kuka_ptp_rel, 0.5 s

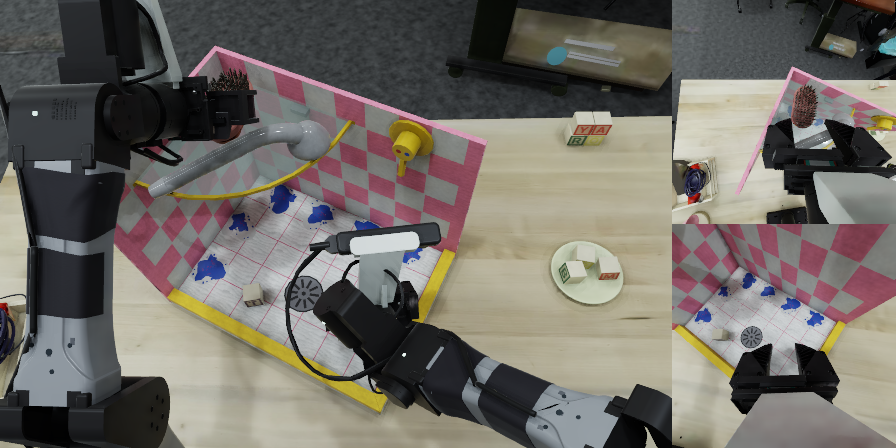R joints 54 93 55 -12 29 34, 319 36 87, 72 17 -68, 19 -98 -5, 48. L joints 0 102 130 -73 8 -1, 452 226 349, 69 -13 -72, -7 -99 11, 73. Camera 8 7 843, 49 9 -87, 5 -100 -7

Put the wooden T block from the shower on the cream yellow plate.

R: PTP_REL {A1 6.41, A2 11.56, A3 16.17, A4 -8.82, A5 1.17, A6 6.00}
R: GRIP(53.5)
L: GRIP(72.4)
